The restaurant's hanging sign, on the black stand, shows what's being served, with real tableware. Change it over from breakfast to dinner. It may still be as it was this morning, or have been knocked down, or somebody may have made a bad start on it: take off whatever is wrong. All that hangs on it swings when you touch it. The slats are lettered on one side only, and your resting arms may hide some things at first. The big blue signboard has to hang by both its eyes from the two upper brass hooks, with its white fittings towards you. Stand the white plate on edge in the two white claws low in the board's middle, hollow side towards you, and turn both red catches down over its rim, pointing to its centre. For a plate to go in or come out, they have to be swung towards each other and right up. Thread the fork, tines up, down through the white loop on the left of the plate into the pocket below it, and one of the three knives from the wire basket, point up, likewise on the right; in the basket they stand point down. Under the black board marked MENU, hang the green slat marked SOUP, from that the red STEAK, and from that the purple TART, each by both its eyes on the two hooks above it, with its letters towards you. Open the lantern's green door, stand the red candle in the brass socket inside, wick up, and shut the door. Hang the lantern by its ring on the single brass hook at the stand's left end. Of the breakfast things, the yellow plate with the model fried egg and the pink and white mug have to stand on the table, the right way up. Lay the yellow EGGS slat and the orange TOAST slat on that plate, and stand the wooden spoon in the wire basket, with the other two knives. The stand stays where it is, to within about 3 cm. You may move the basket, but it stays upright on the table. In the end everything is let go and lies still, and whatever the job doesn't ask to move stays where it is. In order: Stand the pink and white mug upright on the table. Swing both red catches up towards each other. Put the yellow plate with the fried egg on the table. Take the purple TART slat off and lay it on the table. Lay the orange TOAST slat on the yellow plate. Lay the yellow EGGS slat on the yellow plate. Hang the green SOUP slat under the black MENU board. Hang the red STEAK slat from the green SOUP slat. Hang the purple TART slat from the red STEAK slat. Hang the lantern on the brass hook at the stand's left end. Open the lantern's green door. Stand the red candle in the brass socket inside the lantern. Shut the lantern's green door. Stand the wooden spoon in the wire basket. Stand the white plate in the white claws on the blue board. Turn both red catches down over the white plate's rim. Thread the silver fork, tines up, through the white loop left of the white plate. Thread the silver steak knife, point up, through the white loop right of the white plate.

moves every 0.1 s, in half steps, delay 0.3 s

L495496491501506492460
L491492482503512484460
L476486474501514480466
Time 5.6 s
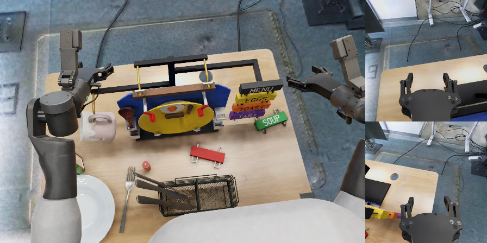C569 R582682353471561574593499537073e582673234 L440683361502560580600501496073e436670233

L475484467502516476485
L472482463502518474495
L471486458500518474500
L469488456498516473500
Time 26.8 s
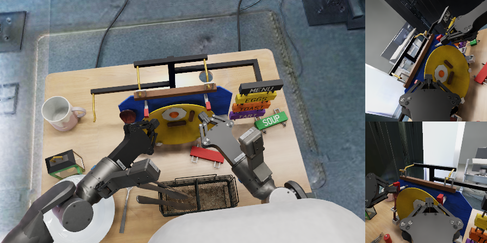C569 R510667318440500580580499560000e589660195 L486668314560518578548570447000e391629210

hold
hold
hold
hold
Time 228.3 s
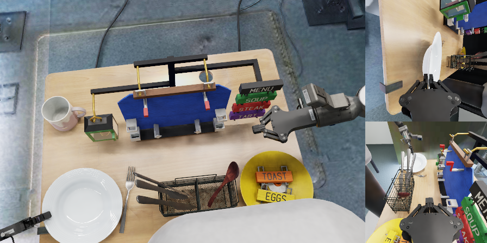C569 R542676309406532487486499599000e636623253 L415709266568558545565424501004e387600203

L551456547530520513497
L551458545530520513497
L551458543530522515497
L551458543530520515497
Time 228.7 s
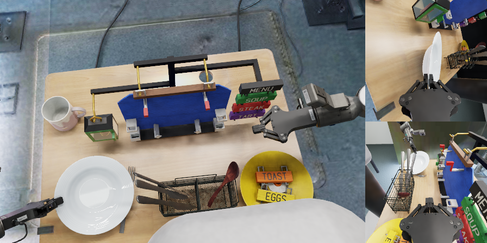C569 R542676309406532487486499599000e636623253 L423703274568558545571433479004e388598200

L552458541530520515497e499492504
L552460539530520515497e499492508
L555464534528520515497
L557466532528522515497
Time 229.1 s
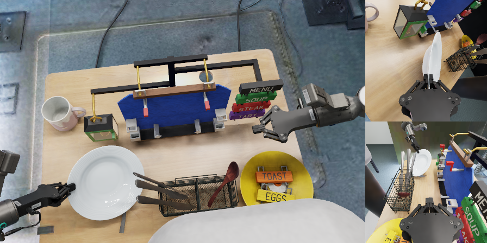C569 R542676309406532487486499599000e636623253 L432697282567558547574449456004e388598198

L557466532530522515497
L557464534530520513497
L559464533530520513497
L559466533530520513497
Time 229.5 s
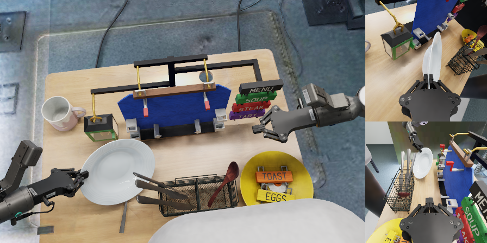C569 R542676309406532487486499599000e636623253 L442692289566558548572471437004e388597200

L558466528530520513497
L558466526532520514497
L560466527532520512497
L561466525532518512497
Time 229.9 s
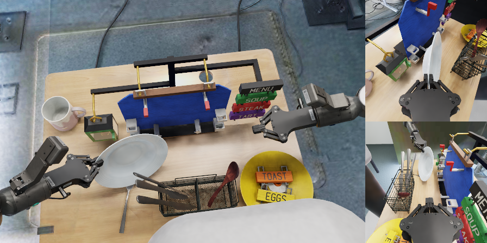C569 R542676309406532487486499599000e636623253 L453686296565555552563497423004e387599203

L563464523533518510497
L566462519534520506497
L564464515532518501497
L557470508528514501497
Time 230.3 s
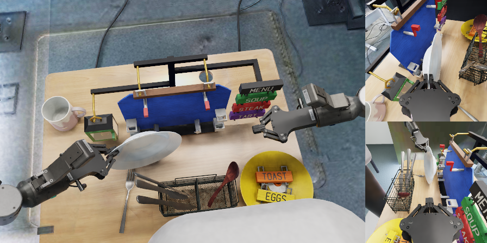C569 R542676309406532487486499599000e636623253 L462682300566551555554520418004e386601206

L545480500518510499497
L539484497515510496497
L535484496513508498497
L529488495511506498497
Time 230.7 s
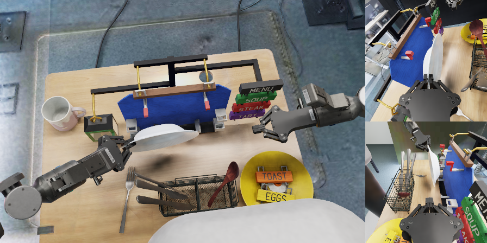C569 R542676309406532487486499599000e636623253 L473676303570541558544539419004e386604212

L525490494509506497497
L519492493505506497497
L517492495505504497497
L517492497507504497497
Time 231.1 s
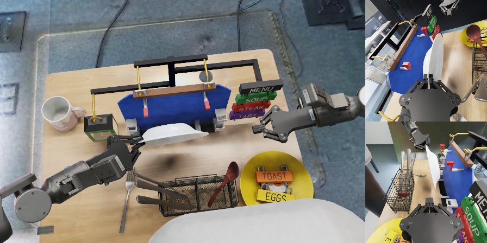C569 R542676309406532487486499599000e636623253 L478674303573535559541546421004e386605214

L519492493507504497497
L519492493506504499497
L515494494
L509494497
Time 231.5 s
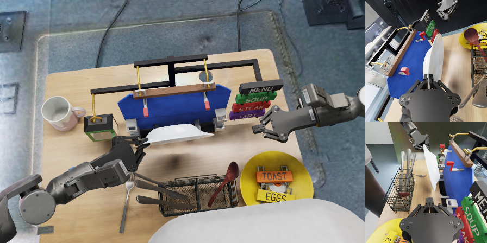C569 R542676309406532487486499599000e636623253 L481673303575532558539549422004e385606216

L504496499
L504496499
L504496499
L504496499
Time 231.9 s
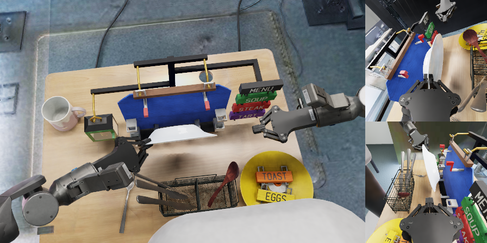C569 R542676309406532487486499599000e636623253 L483672302575531558538551423004e386607217

L504496499
L504496499
L502496498
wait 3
L501508518503500496497
L502516535507502493497
L499520540507502495497
L498518534
L497510530
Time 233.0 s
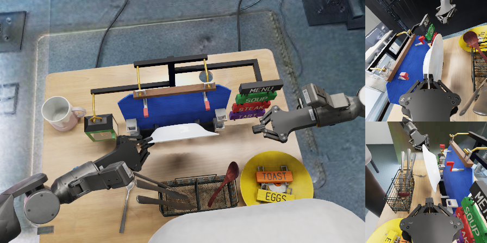C569 R542676309406532487486499599000e636623253 L484673304577528558539551423004e386608219

L495504528
L497502520
L498502514
L499508506
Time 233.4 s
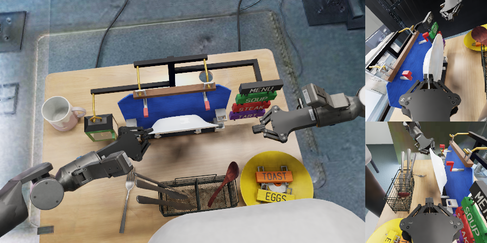C569 R542676309406532487486499599000e636623253 L483676310578526557539552424004e386612225

L497512504
L498520502
L498526502498500500497
L497524504494500499497
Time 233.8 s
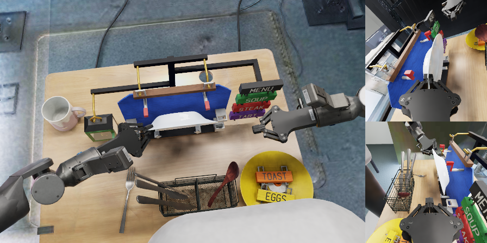C569 R542676309406532487486499599000e636623253 L483677312578526558539553424004e387613227

L497520506492498501497
L496512513486500500497
L496504522482500499497
L495500530480500499497
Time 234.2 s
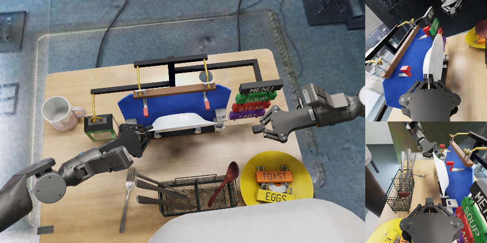C569 R542676309406532487486499599000e636623253 L483680313578527557539550423004e387614229

L493502527480500499497
L494502521486500500497
L495502517488500500497
L495504515487500502497
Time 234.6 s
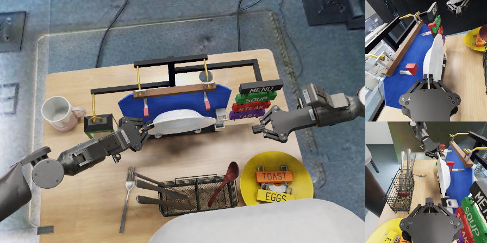C569 R542676309406532487486499599000e636623253 L482681317578533553541538417004e387614231

L495504517487500502497
L496504513490500500497
L496504513490500500497
L495504515488500500497
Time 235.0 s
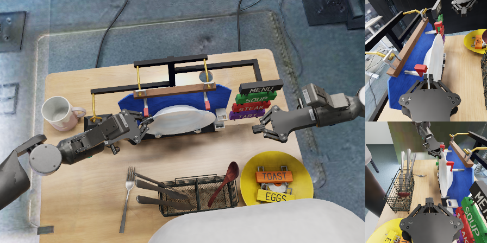C569 R542676309406532487486499599000e636623253 L482680321579538549541528413004e388613234

L496504511494500501497
L497504506
L496504501
L498504502
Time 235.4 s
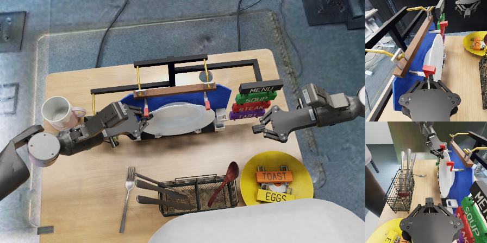C569 R542676309406532487486499599000e636623253 L482681323579540547541523412004e388613236

L498502502
L496504501
L496504501
L498504502
L498502502
L496504501
L496504501
L498504502
L498504502
L496504501
L496504501
L498504502
L498504502
L496502501
L496502501
L498504502
L498504502
L496504501
L496504501
L498504502
L498504502
L496504501
L496504501498500502515
L498504502498500502515
L496504501500498502511
L496506499
L496508497
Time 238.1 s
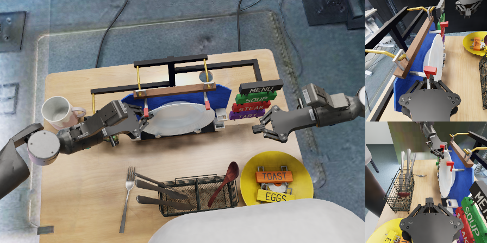C569 R542676309406532487486499599000e636623253 L482680323579540546541522411016e388613236

L494510497
L494510499
L496510499
L496510497
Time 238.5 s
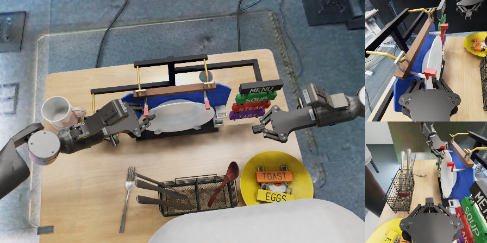C569 R542676309406532487486499599000e636623253 L482680323579540547541523412017e388613236

L496510497
L494510497
L496510497
L496510497
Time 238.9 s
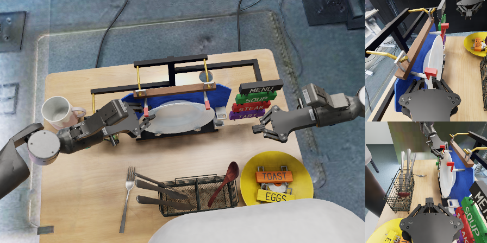C569 R542676309406532487486499599000e636623253 L482680324579540547541523412017e388613236

L496510497
L496510497
L496510497
L496508497
L496506497
L498504500
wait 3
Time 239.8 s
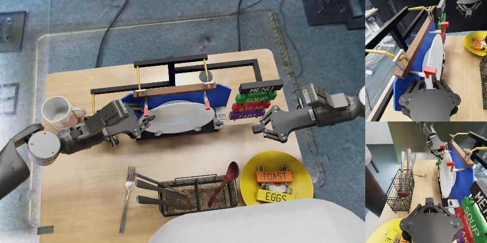C569 R542676309406532487486499599000e637622252 L481681323578541547541523412017e388613235

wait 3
R491498507504510501500 L484494489
R480496513508518501500 L469484480
R472492511512524502500 L463478479504500501482
R467490515514528502500 L465474482510502504482
R466490510514528502500 L476478486518502511493
R464488510516530503500 L489480492526500517500
R464488506513532504500 L499480492527502519500
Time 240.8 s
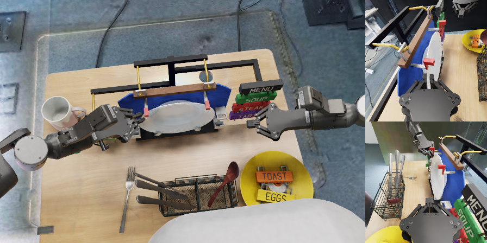C569 R538675313405532505502492600000e638620250 L475678320578541547540524412004e387611230

R467486504511530506500 L499482492529502521500
R469484503511530506500 L499482492531502522500
R473484505511530506500 L499482492529502521500
R478486500509524506500 L497482491529502521500
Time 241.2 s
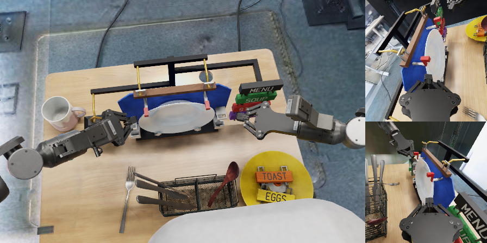C569 R531672318410526534530480593000e640616246 L473675318572542555533548419000e386608223

R480488499507522507500 L498482489529504519500
R484490497505516505500 L500484488527504519500
R489494496504510503500 L500484490527502521500
R494496499502506502500 L501488492516502513500
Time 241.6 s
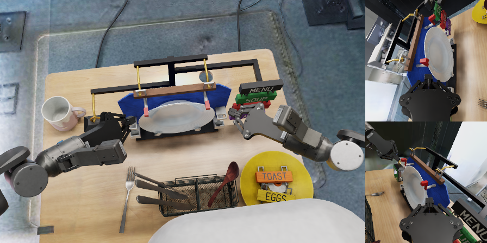C569 R527668321418519554549474583000e640617245 L472672316567540562521570432000e385606218

R494500497 L501490492512502510500
L499488496518502513500
L499490494516502511500
L499490494516502511500
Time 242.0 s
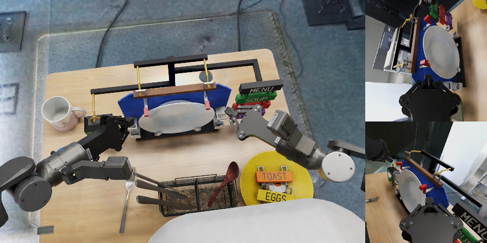C569 R525668320421517558553473580000e639619245 L471670315563539567512580442000e385605215

L499490494518504513500
L501490494514504511500
L501492496511502508500
L503494496506500503500
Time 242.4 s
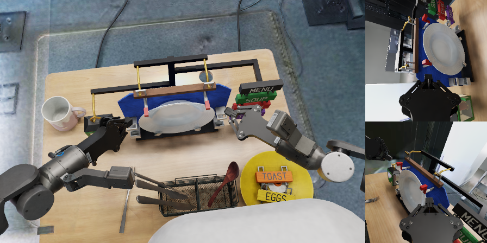C569 R525668320421517558554474580000e639619245 L471667314561536571501589454000e386604213

L502498498
hold
hold
hold
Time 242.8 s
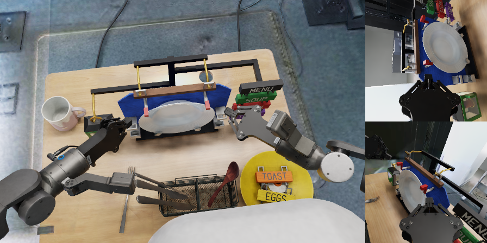C569 R525668320421517558554474580000e639620245 L471667314560535572498591458000e386604213

R486502510 L510504512
R472504520 L522512524
R472502524 L524512526
R478500523 L519510521
R485498516 L514506515
R490498508 L513502508
